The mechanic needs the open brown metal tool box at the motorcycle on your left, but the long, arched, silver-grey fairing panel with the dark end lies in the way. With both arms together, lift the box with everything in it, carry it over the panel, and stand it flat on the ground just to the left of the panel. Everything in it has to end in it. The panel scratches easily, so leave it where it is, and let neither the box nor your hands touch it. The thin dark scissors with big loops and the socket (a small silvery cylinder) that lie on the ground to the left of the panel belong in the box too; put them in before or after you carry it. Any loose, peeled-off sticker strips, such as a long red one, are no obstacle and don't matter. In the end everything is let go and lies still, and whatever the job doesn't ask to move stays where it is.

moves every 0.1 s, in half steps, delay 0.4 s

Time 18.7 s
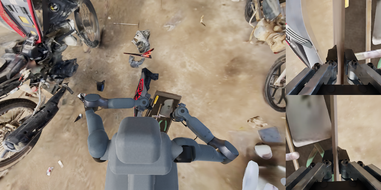C567 R566825330496599511590508457008e628743253 L514825352518597516591489461009e412733332

R389492518503484500494e471482642 L382500490500486500493e411480414
R389492521503484500493 L382498490500486500493e416478408
R389492521503484500493 L382498490500486500493
R389492518501484499493e431482624 L385498490503486500493
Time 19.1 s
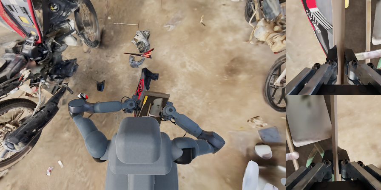C567 R541825332494599510594509466007e618756272 L486824350517597518595489470009e388728318

R390492519501484499493e422480618 L385498490503486500493
R389494521503486500493 L383498489500486500493
R386494518503486500493 L383498489500486500493
R388494517501486501493e402488576 L385500487500486500493
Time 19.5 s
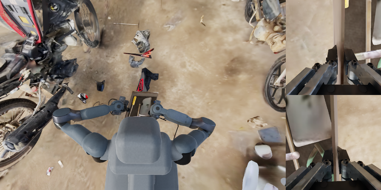C567 R520825334493599510596509474008e610755294 L465824348515597519597489478009e373723302

R389494518501486501493 L386502488500486500493
R385494520501486501493 L385502490501486501493
R392504518501486501493 L392510488501486501493
R402512516500486500493e410474543 L402520486500486500493
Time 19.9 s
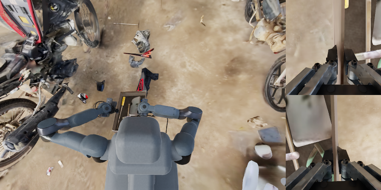C567 R495825338493599509599508485008e589753316 L438824345513597521599489489009e362713280

R423530514500490500493e428470537 L423538490500488500493
R440540516503492500493 L439548496500492500493
R459560509 L460568496
R470576503e466510496 L470584497
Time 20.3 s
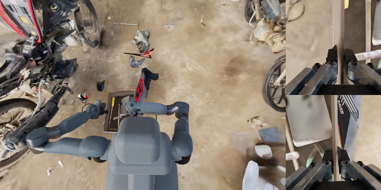C567 R475826340492599509599509494007e571753325 L418825343511597523599490497009e359705266

R486586498e476514491 L484594494
R493588499 L493596493
R496578502 L496586496
R496566499 L495574493e511546524
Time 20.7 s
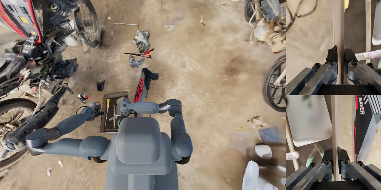C567 R462838342492599509600508499007e558752328 L405836342510597524599490502009e359706266

R494546500 L496554496e509538511
R496530502 L497538497
R494522503e495518485 L497528500
R493518505e496520483 L496526502
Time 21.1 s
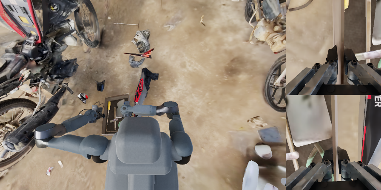C567 R461855342492599509600508499007e554756325 L404854341510597523599490502009e361713274

R493516502 L496524499
R494514500 L496520499
R496506502 L497512497
R500500500 L500500500
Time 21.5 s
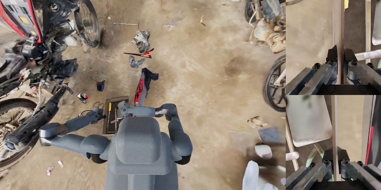C567 R461862342492599509600508500007e552759323 L404861341510597523599489502009e362719276

L500500500
L500492500
L500492500
L500494500
